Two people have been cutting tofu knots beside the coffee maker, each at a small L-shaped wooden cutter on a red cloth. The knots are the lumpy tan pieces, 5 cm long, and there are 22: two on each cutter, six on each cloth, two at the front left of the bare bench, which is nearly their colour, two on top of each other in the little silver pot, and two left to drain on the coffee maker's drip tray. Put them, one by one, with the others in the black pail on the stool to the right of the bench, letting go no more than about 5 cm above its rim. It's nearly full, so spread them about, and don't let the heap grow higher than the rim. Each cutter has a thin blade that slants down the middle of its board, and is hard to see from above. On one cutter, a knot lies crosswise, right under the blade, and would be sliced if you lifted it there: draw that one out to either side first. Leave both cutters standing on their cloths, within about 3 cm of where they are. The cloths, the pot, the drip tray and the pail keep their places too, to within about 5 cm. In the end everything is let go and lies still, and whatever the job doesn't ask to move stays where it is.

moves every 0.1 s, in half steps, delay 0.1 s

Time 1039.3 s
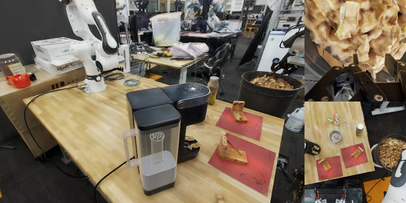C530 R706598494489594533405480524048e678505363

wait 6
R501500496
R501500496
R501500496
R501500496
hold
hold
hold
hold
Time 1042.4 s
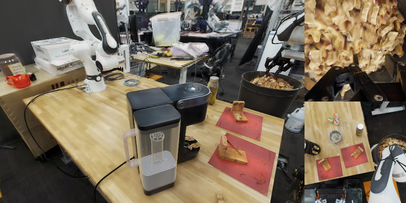C530 R676586470491597523404485524048e663477348

R364492372483496489500
R365502378483496489500
R369520386483496489500
R372536393485496489500
R380556402486496491500
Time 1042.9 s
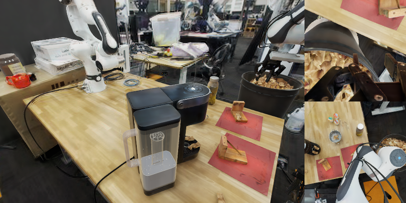C530 R648589446494599511403492524048e654467337

R384572411488496490500
R390588420490496492500
R392598428490496492500
R408602447493496493500
R421604465495496495500
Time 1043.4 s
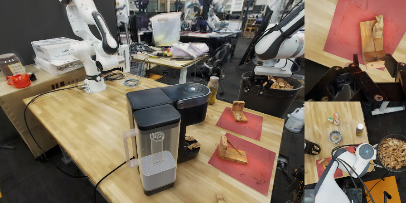C530 R626606425498600500403498523048e646467335

R447592490497496496500
R465580507
R480552520
R485530527
R486512531
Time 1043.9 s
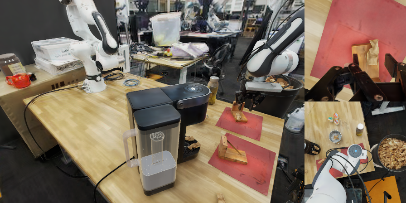C530 R622617421499600498402500522048e642471339

R484504532
R484504532
R486504529
R490508522
R497508515
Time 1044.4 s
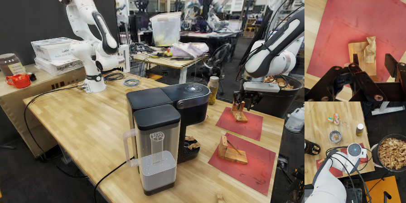C530 R620617424499600500402499521048e642472340

R502506508
R504502501
R502498498
R501496496
R499494494
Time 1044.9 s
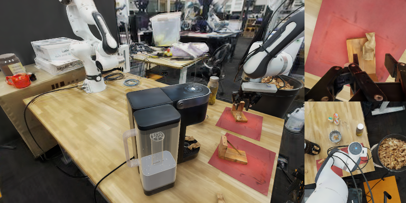C530 R620618425499600500402499521048e642473342

R499494494
R501494496
R501494496
R501494496
R501494496
R501494496
R501496496
R501496496
R501496496
R501498496
R501500496
R501500496
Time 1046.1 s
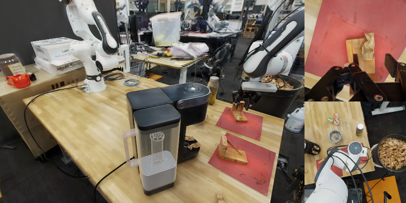C530 R620618425499600500402499521048e642473342

R501502496
R501502496
R502506498500504498500
R502510498500508498500
R502514500502512498500
R500518502502516498500
R500530502502512498500
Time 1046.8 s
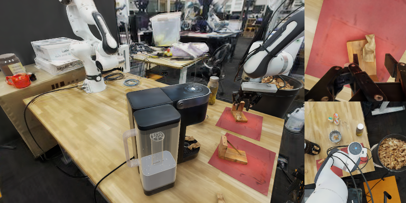C530 R620618424500600499403500525048e642473342

R499542506502508500500
R500560508
R498574513
R497572517
R494566520
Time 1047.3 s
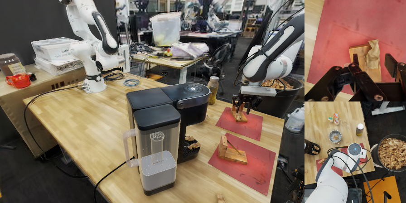C530 R621626422501600497404501527048e641476344

R492548522506504501500
R491532526506504501500
R489520527507502503500
R489516527505502503500
R489516527504502501500
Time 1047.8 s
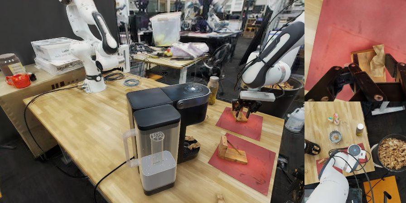C530 R622628422501600498404502528048e640478347

R489516525
R490518520504502501460
R493516514502502502460
R495512507502502502460
R499504504500502500465
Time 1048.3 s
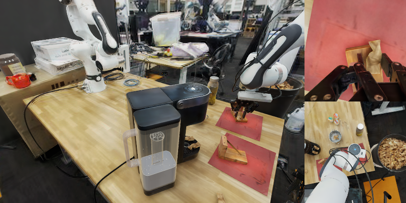C530 R620631425500600500404500529021e639480348

R502498502500500500475
R502494500500500500484
R504494497500500500484
R503496495500500500484
R503496495
R501496496
R501496496
R501496496
R495474497
R489452496
R489420506
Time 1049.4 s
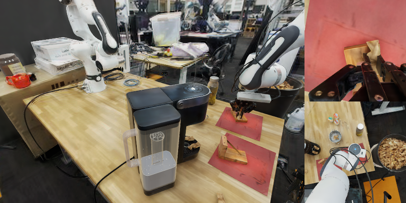C530 R620630426500600501404500529016e639479347

R492396510
R516374529
R537362552496504499490
R564358573498506500490
R581362588498506500490
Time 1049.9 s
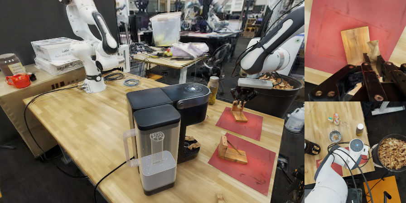C530 R621610434499600502405499531016e642473342

R599376596498506500490
R609390602496504501490
R616408609496504501490
R621424614496504503490
R625452622496504503490
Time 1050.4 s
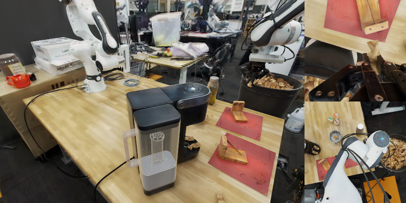C530 R643585454499600504407497537016e650473343

R630476627496504503490
R626520628496504503490
R622552626
R602584612496502501490
R586602601
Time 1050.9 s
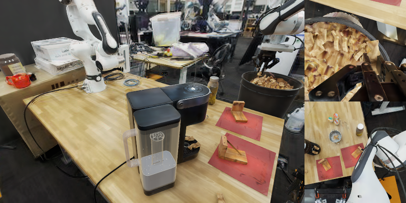C530 R663585471498600505409496541016e655483353

R561594579
R543580563
R525550542496498503532
R515526525496498503532
R511508514497498505532
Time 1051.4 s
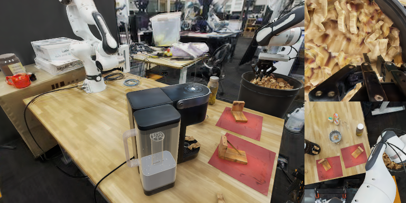C530 R670598481499600505409497542025e659498363

R512502508496498503523
R513502503496498503514
R515506501496498503505
R513510502
R508510500
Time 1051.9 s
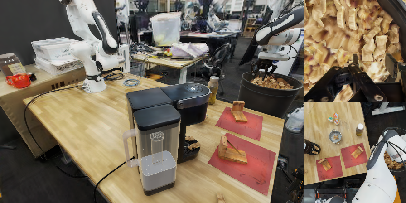C530 R671598482498600504409497541049e659500364

R502506502
hold
R496498499
R496496499
R500496498
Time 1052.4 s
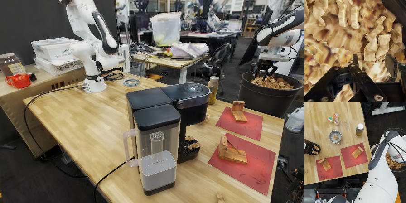C530 R671599482497600503409495541049e661501364

R501498496
R501498496
R501498496
R501498496
R501498496
R501498496
R501498496
R501498496
R501498496
R501498496
R501498496
R501498496
R501498496
R501498496
R501500496
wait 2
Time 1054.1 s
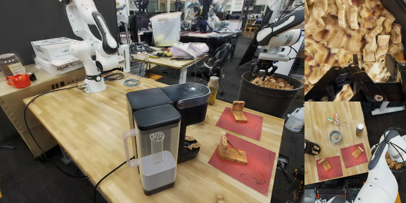C530 R671598482497600503409496541049e660501364

hold
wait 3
R491482494500502502500
R478464484500504502500
R451438461497508507500
R427418441496514511500
